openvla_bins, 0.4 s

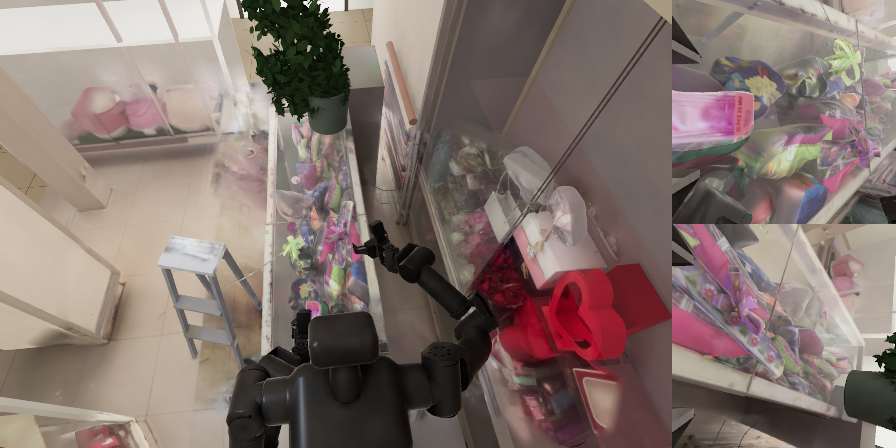R 114 53 1405, -40 -33 85, 87 -43 25, 106. L -93 356 1284, 8 -29 95, 100 5 -6, 85. Camera 1312, -3 -54 -84

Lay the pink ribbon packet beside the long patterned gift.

127 128 128 128 128 128 255 130 126 135 129 128 128 205
